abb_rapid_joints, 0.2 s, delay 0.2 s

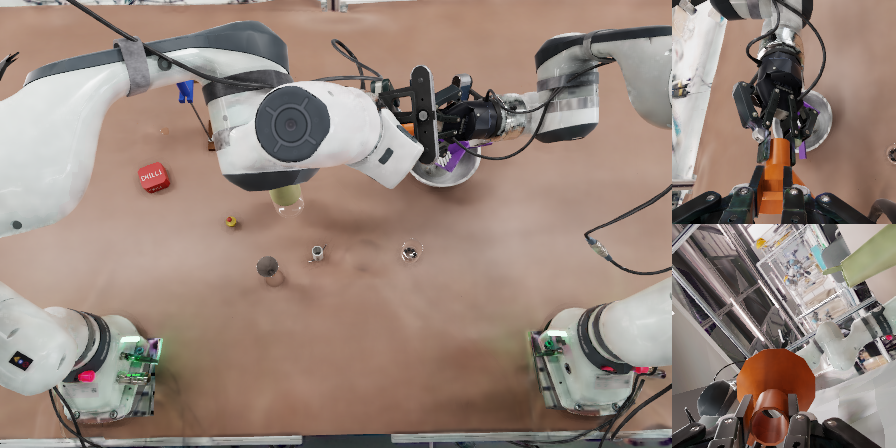R joints 12 8 5 -142 100 79 -31, 344 -123 360, -25 93 26, -54 9 -84, 30. L joints -33 -1 -36 -114 29 146 3, 303 -94 428, 47 -42 -77, -87 -11 -47, 16. Camera -82 9 1055, 33 0 -94, -1 -100 -1
T_ROB_R: MoveAbsJ [12.1,8.4,4.8,-141.9,99.9,79.0,-30.7], vmax, fine, tool0;
T_ROB_R: g_MoveTo 29.6;
T_ROB_L: MoveAbsJ [-32.6,-0.7,-36.1,-113.8,28.9,146.1,3.0], vmax, fine, tool0;
T_ROB_L: g_MoveTo 15.7;

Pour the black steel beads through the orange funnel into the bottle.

T_ROB_R: MoveAbsJ [12.0,8.6,4.6,-141.7,99.4,78.9,-30.6], vmax, fine, tool0;
T_ROB_R: g_MoveTo 58.4;
T_ROB_L: MoveAbsJ [-32.5,-0.7,-36.1,-113.8,28.6,146.0,3.1], vmax, fine, tool0;
T_ROB_L: g_MoveTo 0.1;
